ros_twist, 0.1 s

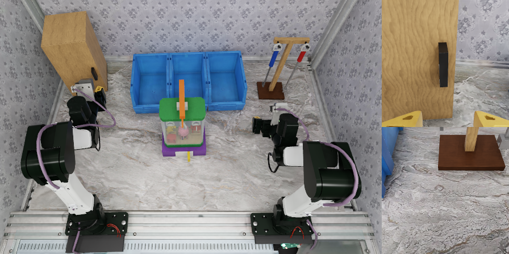R 377 -311 68, 87 0 -49, 0 -100 1, 94. L 458 362 147, 98 10 -17, 10 -99 0, 35. Camera -153 -5 943, 49 0 -87, 0 -100 0

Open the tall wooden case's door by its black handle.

right_twist: {linear: {x: 0.000, y: 0.000, z: 0.000}, angular: {x: 0.00, y: 0.00, z: 0.00}}
right_gripper: {position: 0.094}
left_twist: {linear: {x: 0.094, y: 0.010, z: -0.016}, angular: {x: 0.04, y: 0.02, z: -0.04}}
left_gripper: {position: 0.034}
